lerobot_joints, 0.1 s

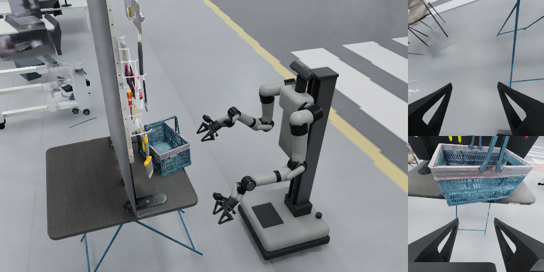R joints 14 12 -6 -145 3 68 5, 546 -170 108, 87 1 -49, 7 -99 10, 72. L joints 6 14 0 -97 -1 40 1, 591 280 -106, 74 14 -66, -1 -97 -22, 90. Torso joints 504. Base. Camera 1053 1513 1311, -25 -79 -56, -95 30 0
{"right_j1.pos": 13.9, "right_j2.pos": 12.0, "right_j3.pos": -6.4, "right_j4.pos": -145.4, "right_j5.pos": 2.9, "right_j6.pos": 67.5, "right_j7.pos": 5.2, "right_grip.pos": 81, "left_j1.pos": 5.6, "left_j2.pos": 14.2, "left_j3.pos": -0.3, "left_j4.pos": -97.1, "left_j5.pos": -0.8, "left_j6.pos": 39.7, "left_j7.pos": 0.6, "left_grip.pos": 100, "t1.pos": 504.4, "forward.pos": 0.0, "left.pos": 0.0, "turn_left.pos": 0.0}

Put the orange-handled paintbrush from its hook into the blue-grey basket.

{"right_j1.pos": 11.2, "right_j2.pos": 8.8, "right_j3.pos": -10.4, "right_j4.pos": -148.9, "right_j5.pos": 4.7, "right_j6.pos": 72.3, "right_j7.pos": 9.6, "right_grip.pos": 75, "left_j1.pos": 5.6, "left_j2.pos": 14.2, "left_j3.pos": -0.3, "left_j4.pos": -97.1, "left_j5.pos": -0.8, "left_j6.pos": 39.7, "left_j7.pos": 0.6, "left_grip.pos": 99, "t1.pos": 504.4, "forward.pos": 0.0, "left.pos": 0.0, "turn_left.pos": 0.0}
